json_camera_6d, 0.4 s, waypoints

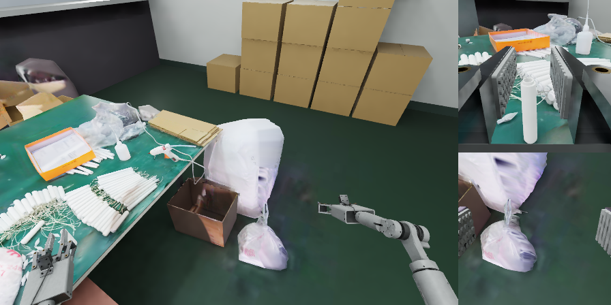R 410 214 892, -4 4 100, 100 0 4, 81. L -530 261 675, -41 -57 71, 91 -25 33, 26. Base. Camera 755, 0 -77 -63
{"right": {"position": [0.410, 0.214, 0.892], "rotation": [-0.004, -0.999, 0.044, 0.999, -0.003, 0.041], "gripper": 0.081}, "left": {"position": [-0.530, 0.261, 0.675], "rotation": [0.012, -0.787, -0.616, 0.910, -0.246, 0.332], "gripper": 0.026}, "base": [0.000, 0.000, 0.000]}

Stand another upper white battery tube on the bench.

{"right": {"position": [0.410, 0.214, 0.892], "rotation": [-0.005, -0.999, 0.044, 0.999, -0.003, 0.041], "gripper": 0.081}, "left": {"position": [-0.519, 0.231, 0.714], "rotation": [0.110, -0.954, -0.277, 0.921, -0.007, 0.390], "gripper": 0.026}, "base": [0.000, 0.000, 0.000]}
